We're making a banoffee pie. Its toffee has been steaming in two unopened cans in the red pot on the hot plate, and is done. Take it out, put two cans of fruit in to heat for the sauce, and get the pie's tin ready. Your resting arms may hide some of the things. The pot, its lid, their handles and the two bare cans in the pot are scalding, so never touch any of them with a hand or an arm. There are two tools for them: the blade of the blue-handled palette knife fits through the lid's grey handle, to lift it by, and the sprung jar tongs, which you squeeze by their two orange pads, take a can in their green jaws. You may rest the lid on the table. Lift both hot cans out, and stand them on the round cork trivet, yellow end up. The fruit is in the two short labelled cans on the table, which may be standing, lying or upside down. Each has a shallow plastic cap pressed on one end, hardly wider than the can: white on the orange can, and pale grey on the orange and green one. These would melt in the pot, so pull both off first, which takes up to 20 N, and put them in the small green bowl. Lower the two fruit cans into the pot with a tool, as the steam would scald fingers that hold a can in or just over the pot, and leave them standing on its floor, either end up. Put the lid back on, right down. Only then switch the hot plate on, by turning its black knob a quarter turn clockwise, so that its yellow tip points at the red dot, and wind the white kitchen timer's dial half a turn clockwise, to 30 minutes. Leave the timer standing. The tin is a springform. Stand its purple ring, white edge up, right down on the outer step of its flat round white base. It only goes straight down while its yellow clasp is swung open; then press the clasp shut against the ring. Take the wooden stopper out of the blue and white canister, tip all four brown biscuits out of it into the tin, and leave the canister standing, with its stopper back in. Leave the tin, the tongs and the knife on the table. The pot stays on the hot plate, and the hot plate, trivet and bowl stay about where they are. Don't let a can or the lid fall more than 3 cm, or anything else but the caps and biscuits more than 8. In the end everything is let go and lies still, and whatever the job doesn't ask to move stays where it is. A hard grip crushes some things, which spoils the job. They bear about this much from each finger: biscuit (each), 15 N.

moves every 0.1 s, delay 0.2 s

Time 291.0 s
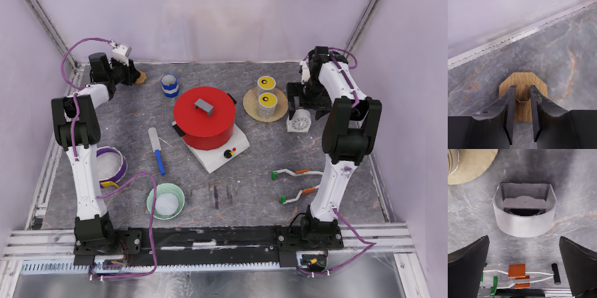C562 R573705391498599515600502498087 L412715455539535585591499458019

L508500500500505500490
L508500500500505500490
L507500500500504500490
L506500499
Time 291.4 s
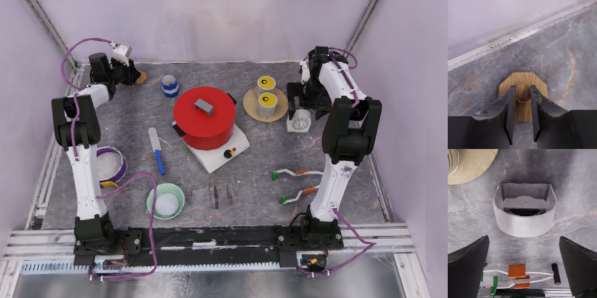C562 R573705391498599515600502498087 L412715455540535585590500457019

L505500498
L504500499
L503500499
L503500499
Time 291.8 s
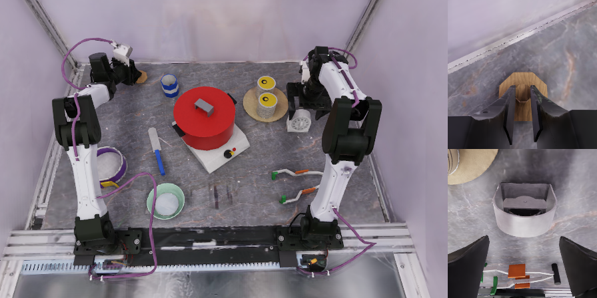C562 R573705391498599515600502498087 L413715456542534584589500455019

L502500499
L502500499
hold
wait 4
L500500500500500500527
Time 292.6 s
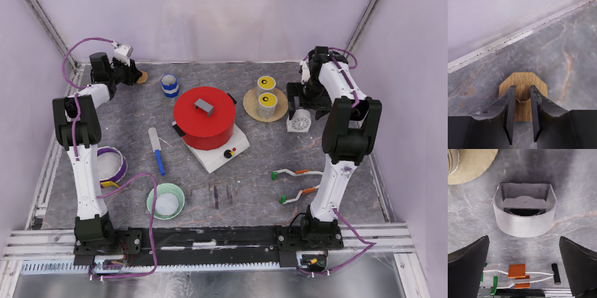C562 R573705391498599515600502498087 L414715455543535584589500454019

L500500500500500500527
L500500500500500500525
L498499500
L496498501
L495498501
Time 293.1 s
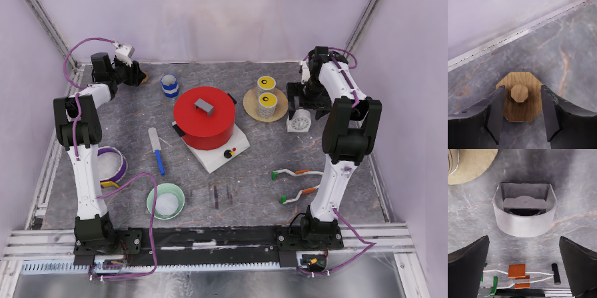C562 R573705391498599515600502498087 L415715455543535583589499454045

L496498501
L496498501
L496498501
L496498501
L497498501
L499498501
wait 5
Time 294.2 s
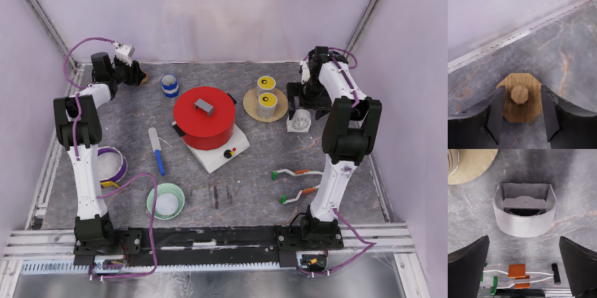C562 R573705391498599515600502498087 L415715455543535583589500454045

hold
L499496497
L498492495499500500500
L498478493
L497460492501501499500
L499444488507507496500
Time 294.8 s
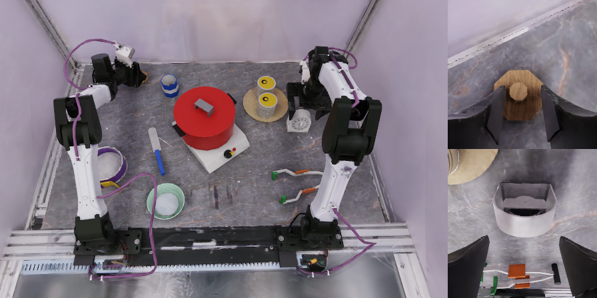C562 R573705391498599515600502498087 L415717454543536582589498454045

L501432485513512492500
L510442474517517490500
L520455466519520488500
L536473456517523488540
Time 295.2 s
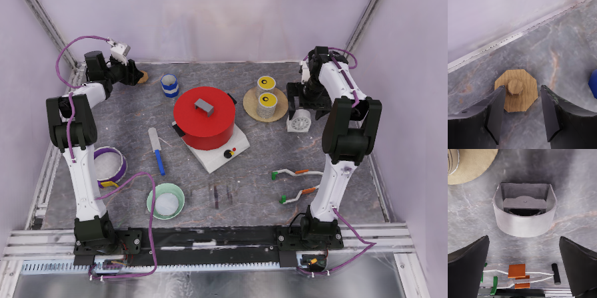C562 R573705391498599515600502498087 L414708451549531581586498449045

L547479453517525488540
L557478459516526489531
L563475466517526490500
L560472484515523493500
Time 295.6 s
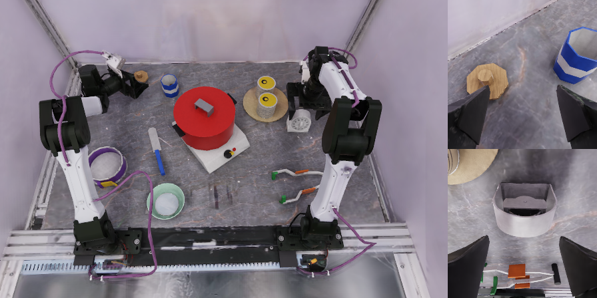C562 R573705391498599515600502498087 L421708437566516574575494434084

L553479496512520494500
L534490502506513496500
L517498505502507497500
L507501502498503498500
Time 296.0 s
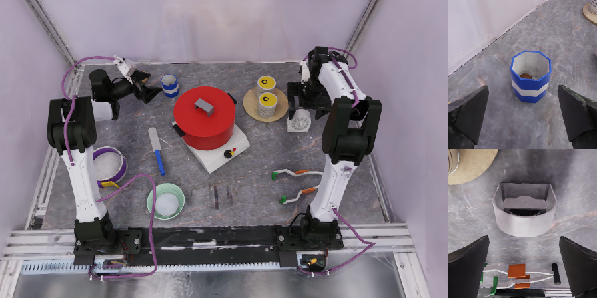C562 R573705391498599515600502498087 L437702432581502559559501419086

L504499503
L503499504
L503499504
L502500504
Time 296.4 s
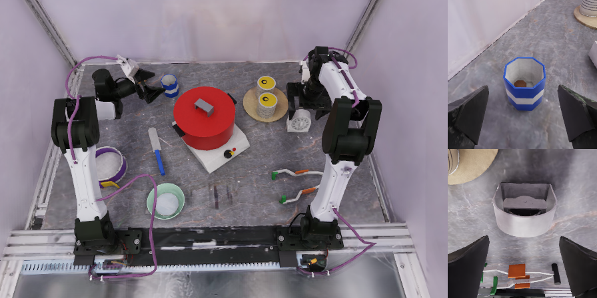C562 R573705391498599515600502498087 L439702432584500555555502416086

L502503502
L502505501
L502505500
L502503500
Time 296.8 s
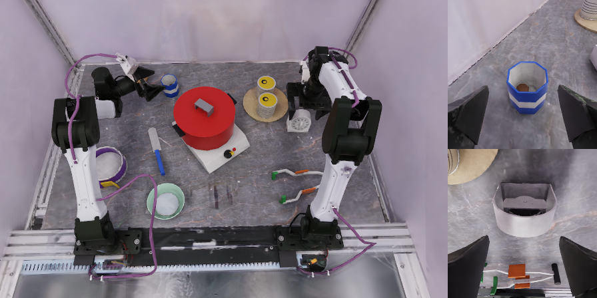C562 R573705391498599515600502498087 L439701433584499555555502416086

L502501500
hold
hold
hold
